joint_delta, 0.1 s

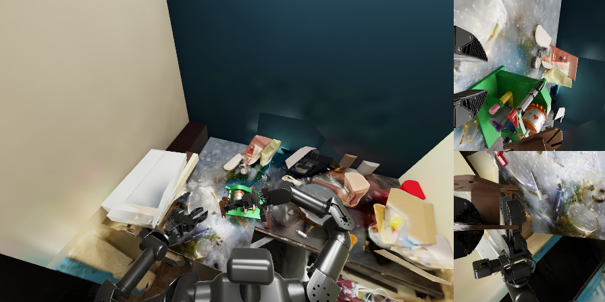R joints -98 -45 86 -103 55 -46 -10, 402 77 266, -4 90 -44, -76 26 60, 6. L joints 37 69 25 -132 75 19 -9, 439 214 146, 69 -65 -32, -61 -76 22, 37. Camera -75 76 1192, 70 -1 -71, -2 -100 0

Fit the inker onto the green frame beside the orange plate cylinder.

R495521476523545477486494 L500500500500500500500501
